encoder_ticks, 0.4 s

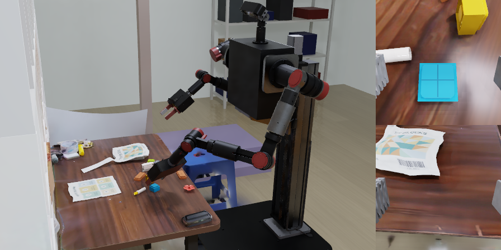R joints 66 -69 -71 -136 27 63 2, 316 -400 169, 79 1 -61, 3 -100 2, 70. L joints -116 -83 141 -82 -39 54 22, 508 72 52, 27 -62 -74, -92 -40 0, 70. Camera 946 1676 904, -32 -88 -34, -94 34 0
2801,1268,1242,498,2361,2763,2066,70,726,1100,3652,1111,1606,2665,2298,70

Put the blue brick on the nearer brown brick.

2801,1268,1242,498,2361,2763,2066,70,736,1093,3651,1144,1610,2637,2314,54
